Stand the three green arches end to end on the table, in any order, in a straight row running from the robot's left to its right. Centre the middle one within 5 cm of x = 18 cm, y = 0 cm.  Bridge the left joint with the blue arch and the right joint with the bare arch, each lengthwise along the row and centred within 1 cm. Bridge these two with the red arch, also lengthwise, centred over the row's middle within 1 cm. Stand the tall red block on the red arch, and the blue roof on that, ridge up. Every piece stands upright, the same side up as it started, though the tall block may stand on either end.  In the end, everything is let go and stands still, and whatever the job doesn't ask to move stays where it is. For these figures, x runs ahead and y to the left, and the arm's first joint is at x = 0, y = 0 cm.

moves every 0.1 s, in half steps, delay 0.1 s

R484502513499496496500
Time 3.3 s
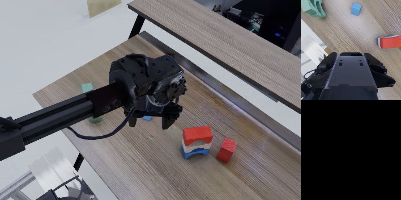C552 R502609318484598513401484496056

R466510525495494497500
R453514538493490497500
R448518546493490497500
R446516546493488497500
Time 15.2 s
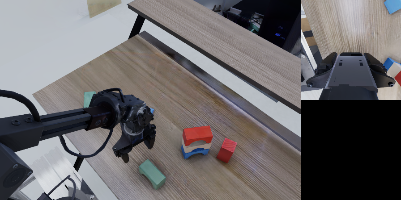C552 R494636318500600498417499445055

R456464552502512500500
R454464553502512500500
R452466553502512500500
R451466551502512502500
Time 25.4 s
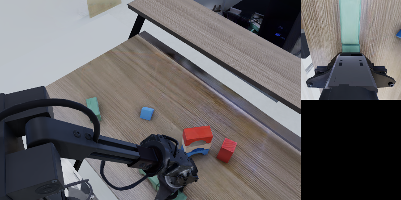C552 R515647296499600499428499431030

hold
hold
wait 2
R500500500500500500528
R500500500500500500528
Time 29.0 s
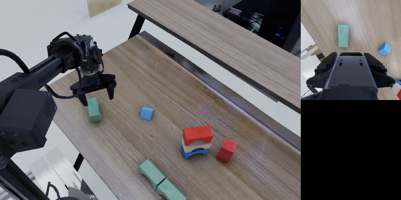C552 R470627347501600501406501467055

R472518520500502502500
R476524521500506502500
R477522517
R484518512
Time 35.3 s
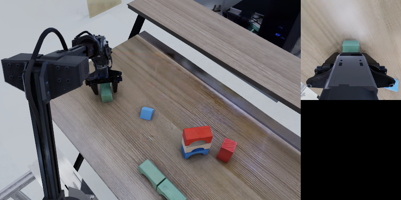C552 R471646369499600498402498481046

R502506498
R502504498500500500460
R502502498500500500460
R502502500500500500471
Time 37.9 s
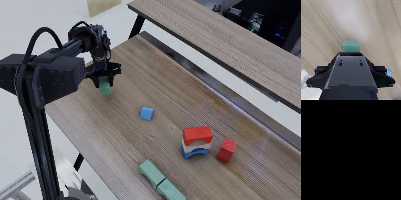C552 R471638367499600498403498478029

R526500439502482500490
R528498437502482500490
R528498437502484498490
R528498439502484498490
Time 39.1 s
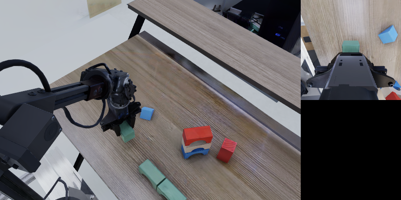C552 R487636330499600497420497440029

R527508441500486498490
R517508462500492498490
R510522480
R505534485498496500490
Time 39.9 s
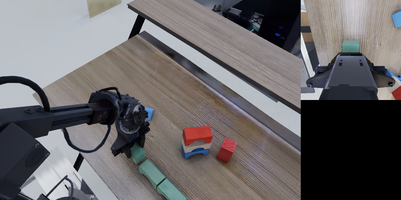C552 R493640320501600498426499433029

R500526490
R498522492498496500490
R498522492
R498522492
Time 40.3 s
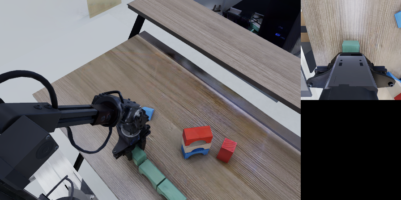C552 R493644320501600498427499432029

R498522492
R498518492
R498512492
R499508494
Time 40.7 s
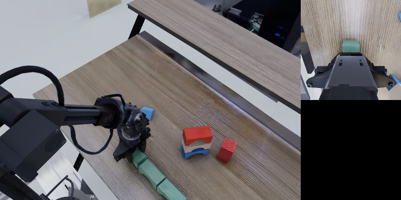C552 R493646319501600498427499432029

R497508495
R497508495
R497508495
R499506496
hold
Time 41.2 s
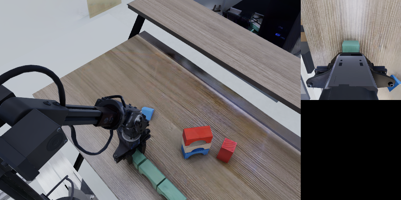C552 R493647319501600498427499432029

hold
hold
R500500500500500500528
R500500500500500500528
R500500500500500500523
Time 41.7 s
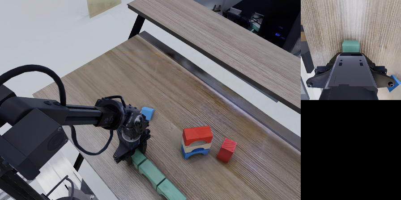C552 R493647319501600497427499431042

R500500500500500500505
hold
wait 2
R503478504502498500500
R508456507
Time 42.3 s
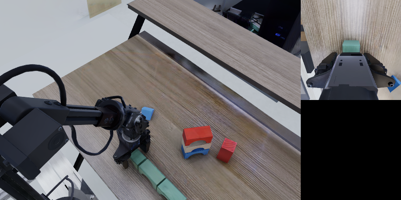C552 R493647319501600497428499431055

R526440509502484500500
R546428513505470497500
R551434512504468499500
R553442511504468499500
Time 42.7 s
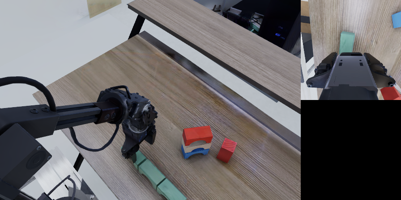C552 R498637319501600497441498419055

R553444511504468501500
R553444509502468502500
R553448511502468502500
R551450512502466502500
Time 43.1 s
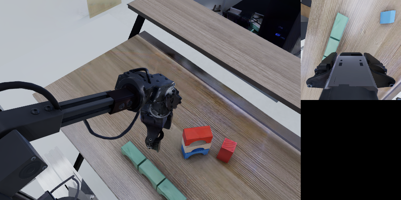C552 R509626321502600499465500406055

R551456510503466504500
R551458510503466504500
R551468508500468502500
R551476510500466502500
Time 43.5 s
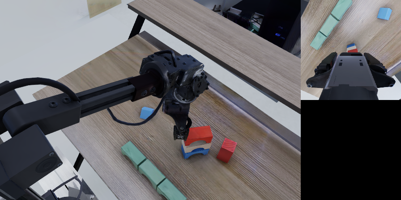C552 R520617323503600499493500400055

R545498509502470502500
R536514507502480502500
R526514507502488502500
R513514505502494500500
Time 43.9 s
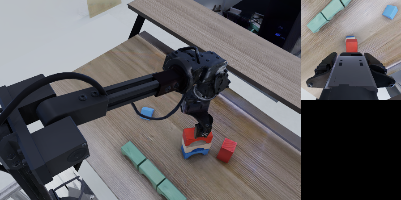C552 R527618324501600498513498401055

R505516503
R501516504502498502500
R500516500
R500512500
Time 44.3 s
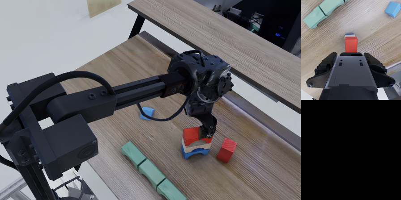C552 R529620324502600499516499401055

R498510500500500502500
R498512502
R498514502
R498512502
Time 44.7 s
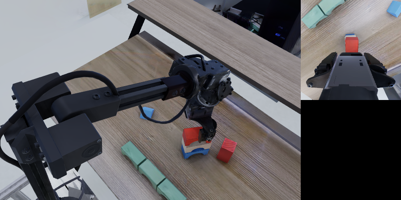C552 R529623324502600499516499401055

R498504502
hold
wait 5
R498516502
R498532502
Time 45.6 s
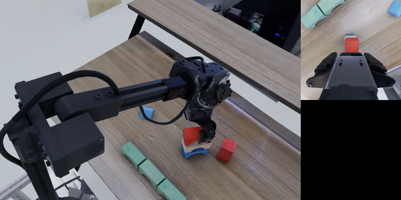C552 R529624324502600499517499401055

R498538500
R496534501
R498526500
R498518500
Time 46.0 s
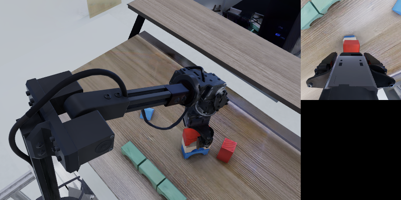C552 R529631324502600499517499401055

R500510500500500502460
R500504500500500502460
R500502500500500500460
R500500500500500500472
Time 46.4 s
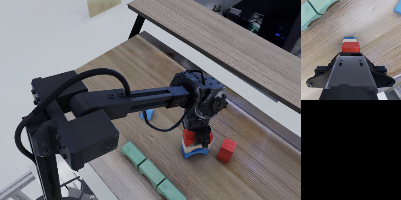C552 R529633324501600499517499401029

R500500502500500500472
R500500500500500500472
R500478502502500498490
R502458502
R503446504
R503438504
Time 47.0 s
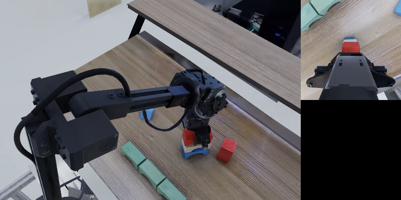C552 R529631324500600499517499401029

R503456504
R503480504
R500490502
R500490500
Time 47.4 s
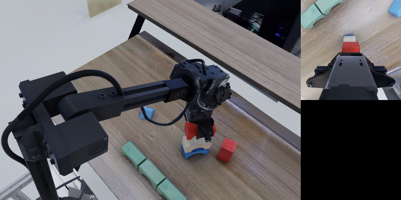C552 R529626325501600499517499401029

R500490502
R502490502
R500492500
R500494500
hold
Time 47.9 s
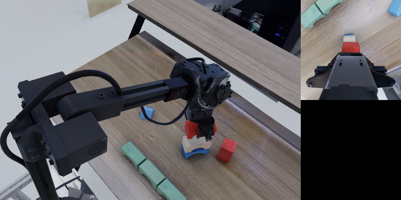C552 R530625325501600500517499401029

hold
hold
R478502511
R455506522
R444506524
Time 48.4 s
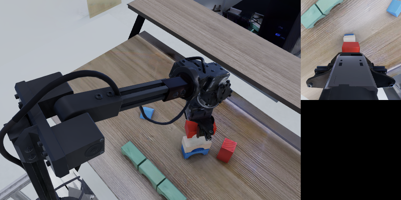C552 R528624325502600500516499401029

R432506528
R435514524
R437524523500496500490
R446542517498496500490
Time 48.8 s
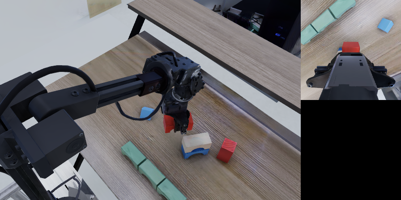C552 R516625329500600498516498401029

R456554515
R467562509
R477560505496498501490
R484544501
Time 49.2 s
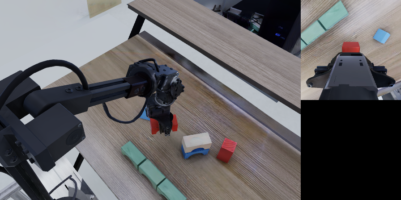C552 R510633332502600500517500401029

R488538500
R490540500
R489538498
R489532498
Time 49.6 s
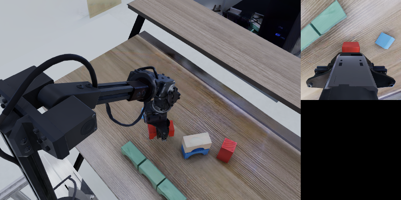C552 R508639332502600499517499401029

R492528500
R491528498
R492522500
R492522500
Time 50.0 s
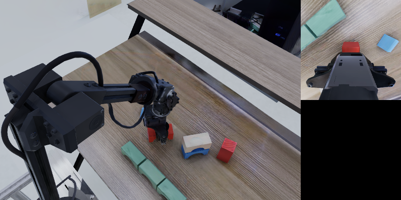C552 R508643332502600499517499401029

R494524499
R493524497
R491518498
R493512497
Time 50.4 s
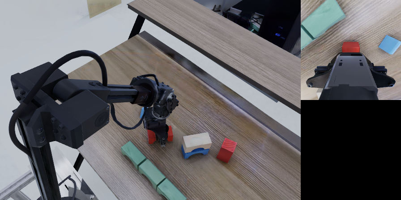C552 R508645332502600499517499401029

R493510497
R493510497
R494510499
R494510499
R494508499
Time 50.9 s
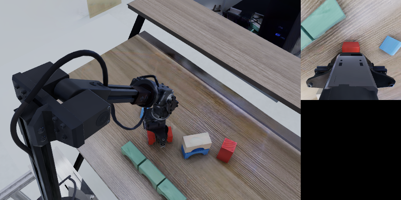C552 R508646332501600499517499401029

R496504499
hold
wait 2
R500500500500500500528
R500500500500500500528
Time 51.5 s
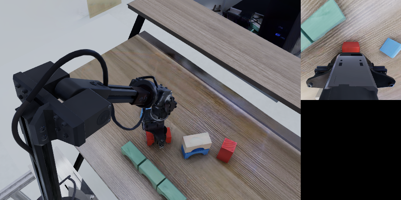C552 R507647332501600499517498401031

R500500500500500500523
R500500500500500500505
hold
hold
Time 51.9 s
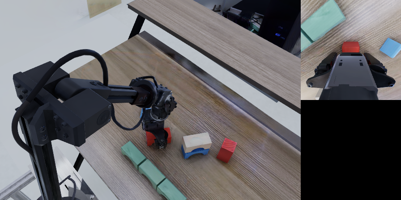C552 R507647332501600499517498401055

hold
R506480499
R514460499502500500500
R528442496
R537428492504498497500
R556418482504498497500
R568414475504498497500
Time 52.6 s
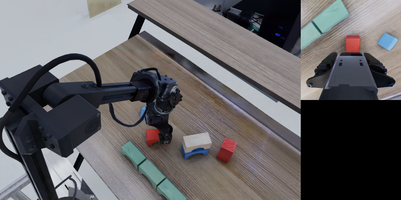C552 R510638331500600498519498402055

R570418475
R564426474502500498500
R558460476
R554488476500500500500
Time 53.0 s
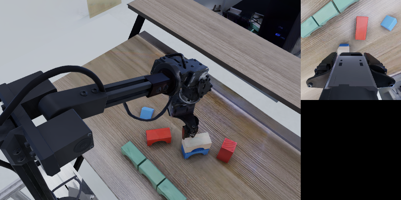C552 R522624327501600499522499402055

R535498480
R520512488
R514522491
R514524491
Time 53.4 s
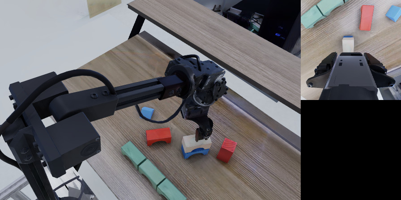C552 R528624325501600499522499402055

R510520490
R509518492
R506516491
R506514491
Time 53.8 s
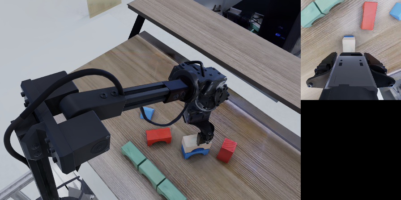C552 R529628325501600499521499402055

R505514493
R505514493
R505514493
R505508493
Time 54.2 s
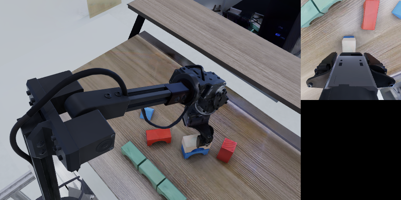C552 R529630325501600499521499402055

R505504493
R507500492
R507500492
R505500493
R504502491
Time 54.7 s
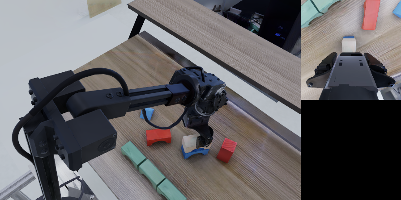C552 R529631325501600499521499402055

R503500495
hold
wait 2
R502516498
R500532498
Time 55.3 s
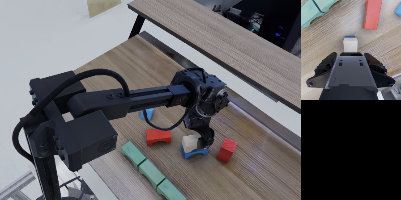C552 R530632324501600499521499402055

R500538498
R498534498
R500526498
R500520498
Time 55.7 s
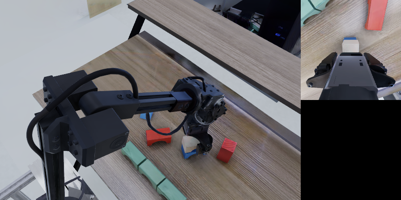C552 R530638324501600499521499402055

R500510500500498500460
R500502500500498500460
R500500500500500500460
R500500500500500500472
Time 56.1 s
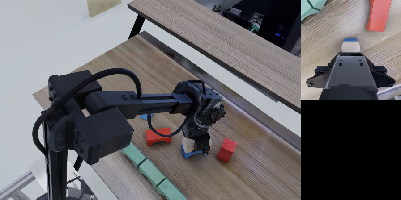C552 R530640324501600499522499403029

R500500500500500500472
R500500500500500500472
R502478502502500498490
R502458502
R502446502
R503438504
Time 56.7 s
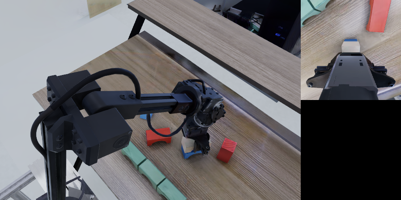C552 R529638324500600498522498403030

R505456505
R505480503
R502490502
R502490502
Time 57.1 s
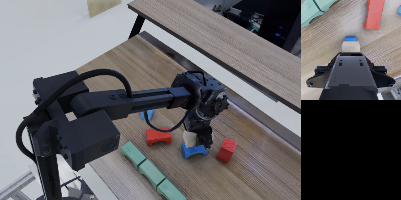C552 R530633324501600499522499403030

R502490502
R502490502
R502492502
R502494502
hold
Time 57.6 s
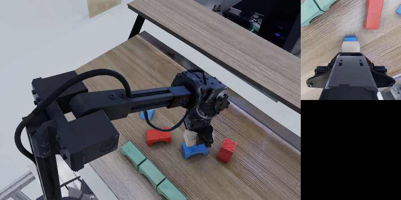C552 R530632324501600499522499403030

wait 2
R490502490502518498490
R477506478502534498490
R472508471500538500490
R472508471500536500490
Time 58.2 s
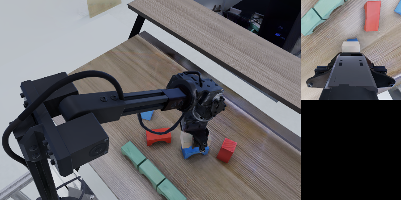C552 R527632321500600498509498400030

R473508471502538500490
R473508471502538500490
R472508471502538500490
R468506474502538500490
